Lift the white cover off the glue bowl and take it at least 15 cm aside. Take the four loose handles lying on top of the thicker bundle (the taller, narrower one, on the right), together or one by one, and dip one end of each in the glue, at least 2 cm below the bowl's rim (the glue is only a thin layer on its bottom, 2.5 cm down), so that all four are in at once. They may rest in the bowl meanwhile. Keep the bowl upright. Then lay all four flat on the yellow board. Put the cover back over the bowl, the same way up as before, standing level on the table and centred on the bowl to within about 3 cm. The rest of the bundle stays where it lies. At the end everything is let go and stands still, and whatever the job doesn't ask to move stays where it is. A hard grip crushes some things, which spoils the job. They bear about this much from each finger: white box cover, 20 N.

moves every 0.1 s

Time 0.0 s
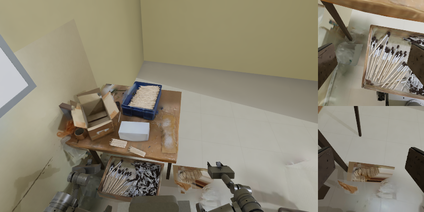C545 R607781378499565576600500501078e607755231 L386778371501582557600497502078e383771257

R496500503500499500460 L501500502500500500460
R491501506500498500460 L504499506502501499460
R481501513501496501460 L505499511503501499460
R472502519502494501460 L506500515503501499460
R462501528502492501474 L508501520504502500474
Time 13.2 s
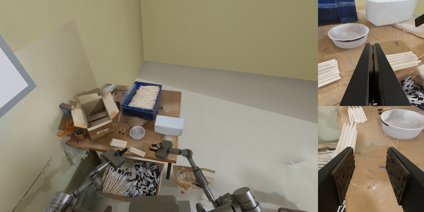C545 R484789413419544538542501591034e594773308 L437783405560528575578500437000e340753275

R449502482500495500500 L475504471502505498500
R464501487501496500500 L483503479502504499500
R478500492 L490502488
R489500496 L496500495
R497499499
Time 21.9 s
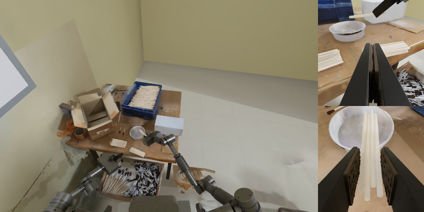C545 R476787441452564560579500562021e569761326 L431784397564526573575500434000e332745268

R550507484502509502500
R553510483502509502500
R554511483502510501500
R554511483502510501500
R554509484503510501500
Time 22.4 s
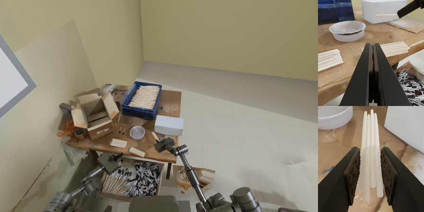C545 R504791433462560571588500547021e581772306 L431784397564526573575500434000e332745268

R554510484503510501500
R553511483502510502500
R546513485501508502500
R539515487501507501500
R523519493501504500500
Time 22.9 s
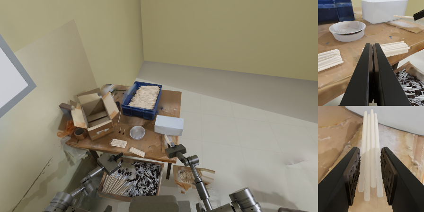C545 R528797426472556578594501534021e589775287 L431784397564526573575500434000e332745268

R509523497
R503520499
R501516499
R500509500
R500504500
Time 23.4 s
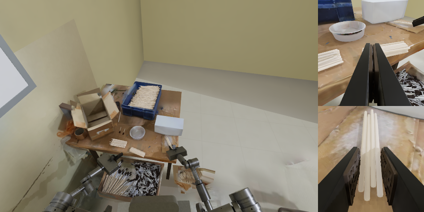C545 R530804426472555579594501533021e591775285 L431784397564526573575500434000e332745268

hold
hold
hold
hold
R500501500500501500514
R500500500500501500511
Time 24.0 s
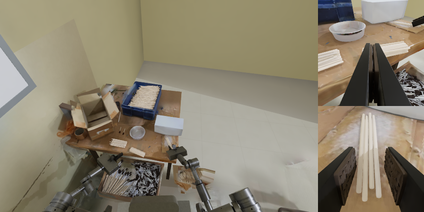C545 R530804427473555579595500532032e591775285 L431784397564526573575500434000e332745268

hold
hold
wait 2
R501498499 L502500502
R501496498 L505500504
R503489498 L511499511
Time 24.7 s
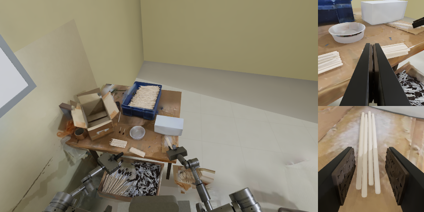C545 R531803426473556579595501532033e592775285 L432784399564525573575501434000e334747270

R505484498 L516498516
R514482505501497501500 L523497522499498501500
R523483512502495501500 L528496527498495501500
R536485522503493501500 L531494530497493501500
R544486530503492502500 L533493532496491502500
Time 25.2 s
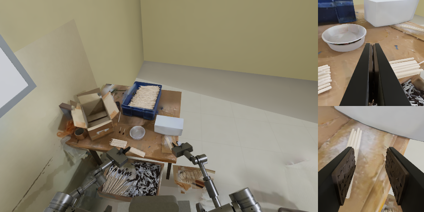C545 R541795431464553577591502541033e607774292 L445783412557531576580500440000e348760281

R548487533503492502500 L534493533496490503500
R548487534504491501500 L535492533496490502500
R548487534504491501500 L536492533496491502500
R547487534503492502500 L537493533496491502500
R539488535503493502495 L537494535496491501500
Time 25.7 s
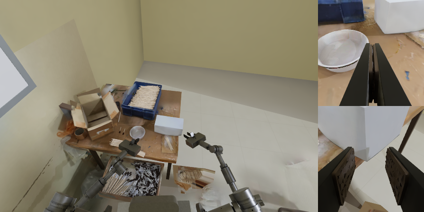C545 R566789450451547573583501556031e633765309 L462781431540540583590500457000e380772296

R532488536502493502495 L540495537495491501500
R523489537502494502492 L541496538495491501500e562495539
R516489537502494503492 L543496539496491501500e557487542
R512491533502495502492 L539497536496492500500
R510490529502496502492 L535496532497494500500
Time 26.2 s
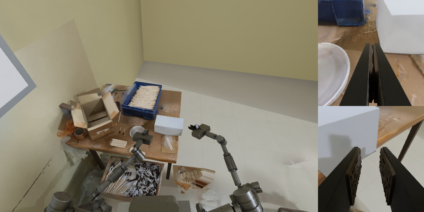C545 R576786468441543568576500565018e635758325 L481782451525549584596497473000e407768317

R507493520501497502492 L524496521498496501500
R504496512500499501493 L515496512e507487522
R501497506501499500495 L507498506e498493514
R500499502501500500495 L502499502
R500500500500500500495
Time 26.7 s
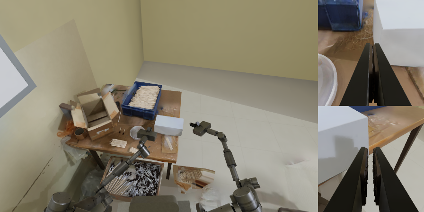C545 R577784473439542567574500567005e633756331 L487781456522549584597498475000e412763325

hold
hold
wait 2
R497501502 L501502504
R494502504 L502504507
R488505508 L504509515500499500500
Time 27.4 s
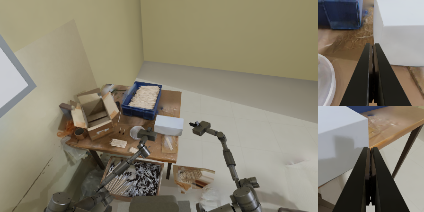C545 R576784474439542567574501567000e631756332 L487784458522550584597498476000e412762327

R482509510 L507513522
R479510511 L507515525e504484523
R478510512 L508513526e505481525
R480507510 L509509521
R482504506 L510506514
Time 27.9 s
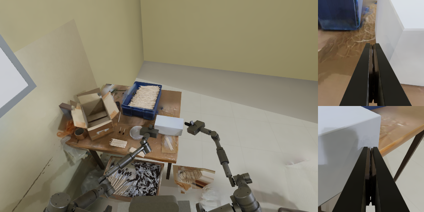C545 R566789479439542567574501567000e623756337 L490791470521550584597498477000e415755337

R487502503 L510502508
R490500501 L509499503
R494500500 L506499501
R496501499 L504500501
R497500499 L503499500
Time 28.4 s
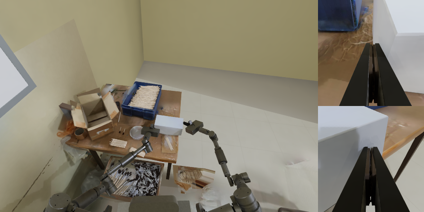C545 R563790480440542568575501566000e621756338 L492792472520551584598498478000e418752339

L502499499e497497504
L502499499e498497504
hold
R498501499
R498501499
hold
R498500499
R498498498 L503496500
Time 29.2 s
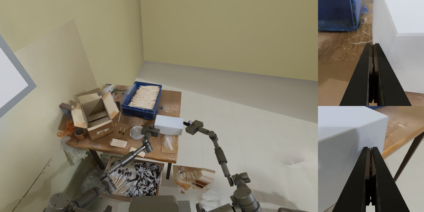C545 R563790480440542568575501566000e622756338 L492792472519551584598498478000e417752340

R498495497499499500500 L504493500
R498487498 L503485500
R499480499 L502478499
R495476498 L498475498
R491475497 L494474496
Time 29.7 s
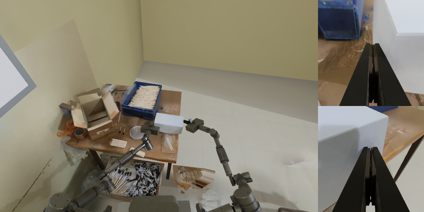C545 R562781479440543568575501566000e624755338 L491783471519551584598499478000e415752340

R480481493500498500500 L482480491500499500500
R470486489 L472486487
R459492485500497500500 L462493482500498499500e468518485
R452497483501497499500 L454498478e463520479
R449499482500497499500 L451501478500498500500
